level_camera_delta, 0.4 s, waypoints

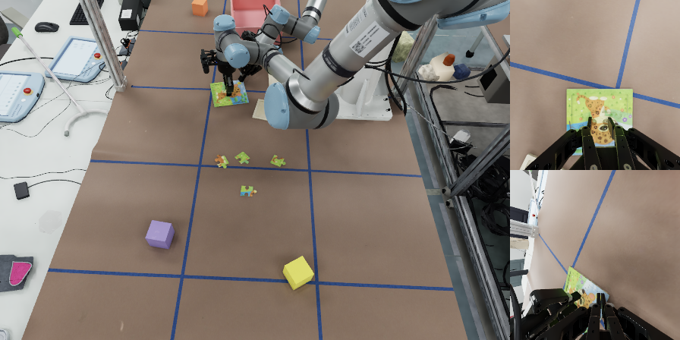R -37 998 1162, -50 82 -29, 71 58 41, 5. L -91 999 1088, 0 100 0, -21 0 98, 38. Camera 1017, 2 82 57, 100 -2 0

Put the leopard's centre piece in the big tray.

R502502502500501499499 L500499500500500500515
